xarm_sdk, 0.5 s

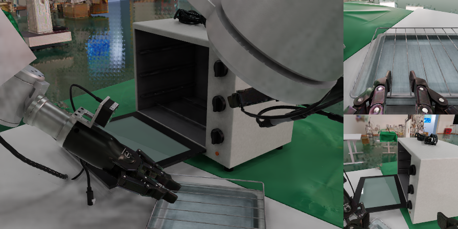R 344 -198 247, 27 84 -47, 95 -31 0, 119. L 240 -90 44, 49 -72 -50, -83 -56 0, 33. Camera -227 -555 485, 66 65 -38, 70 -71 0
right.set_servo_cartesian([344.5, -198.5, 246.8, 179.9, -61.8, 72.3])
right.set_gripper_position(850)
left.set_servo_cartesian([240.4, -89.8, 44.3, -179.7, -60.0, -56.3])
left.set_gripper_position(232)

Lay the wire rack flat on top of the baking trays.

right.set_servo_cartesian([344.3, -198.3, 246.9, 179.9, -61.8, 72.2])
left.set_servo_cartesian([240.1, -89.1, 30.0, -179.9, -59.9, -56.5])
left.set_gripper_position(330)
